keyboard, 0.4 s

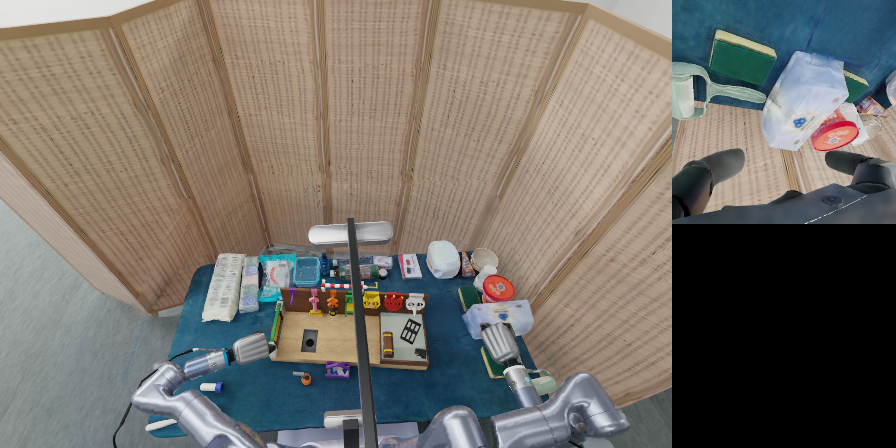R 493 1000 440, 38 82 42, -49 -21 85, 63, tips -15 88 131, -23 144 135, -28 81 85, -45 82 78, -63 85 72. L -280 1105 457, 9 92 39, 97 -16 15, 26, tips -5 92 120, 14 120 146, 16 84 79, 34 90 74, 51 88 66. Camera 1252, -2 73 69, 100 2 0

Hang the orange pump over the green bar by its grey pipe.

R> z5 L> d9 f5 s10 k9 q12 l8 z7
